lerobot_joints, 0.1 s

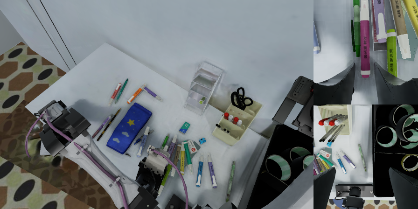R joints -10 86 111 -86 -5 -10, 281 -354 318, 49 -1 -87, 1 -100 1, 87. L joints -97 140 110 -78 -48 -114, 59 -110 19, 76 13 -64, 17 -99 0, 30. Camera -36 -187 717, 40 28 -87, 58 -82 0
{"right_j1.pos": -10.5, "right_j2.pos": 86.0, "right_j3.pos": 111.4, "right_j4.pos": -86.5, "right_j5.pos": -4.6, "right_j6.pos": -10.0, "right_grip.pos": 100, "left_j1.pos": -96.5, "left_j2.pos": 139.8, "left_j3.pos": 110.0, "left_j4.pos": -78.3, "left_j5.pos": -47.8, "left_j6.pos": -113.9, "left_grip.pos": 34}

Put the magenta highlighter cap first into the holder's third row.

{"right_j1.pos": -10.5, "right_j2.pos": 86.0, "right_j3.pos": 111.4, "right_j4.pos": -86.5, "right_j5.pos": -4.6, "right_j6.pos": -10.0, "right_grip.pos": 100, "left_j1.pos": -96.5, "left_j2.pos": 140.3, "left_j3.pos": 110.8, "left_j4.pos": -78.5, "left_j5.pos": -47.3, "left_j6.pos": -113.9, "left_grip.pos": 34}
